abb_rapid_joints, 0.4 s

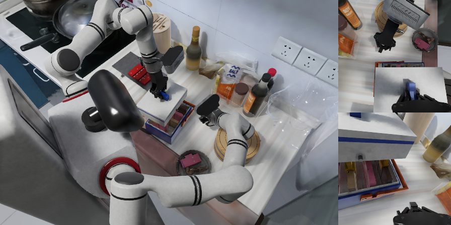R joints 64 88 -134 -59 -70 -49 -260, 431 30 61, 13 67 -73, 95 14 29, 0. L joints -67 -68 100 111 83 106 161, 274 118 197, 10 -19 -98, -88 -47 0, 14. Camera 9 -397 978, 27 46 -84, 86 -50 0
T_ROB_R: MoveAbsJ [63.9,88.0,-133.9,-58.8,-69.6,-49.0,-259.5], vmax, fine, tool0;
T_ROB_R: g_MoveTo 0.0;
T_ROB_L: MoveAbsJ [-66.7,-68.2,100.3,110.6,82.5,106.1,161.0], vmax, fine, tool0;
T_ROB_L: g_MoveTo 14.0;

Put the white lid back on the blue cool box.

T_ROB_R: MoveAbsJ [65.3,91.3,-131.8,-52.6,-68.0,-53.4,-268.8], vmax, fine, tool0;
T_ROB_L: MoveAbsJ [-66.8,-68.0,100.3,110.6,82.4,106.1,160.9], vmax, fine, tool0;
T_ROB_L: g_MoveTo 0.0;
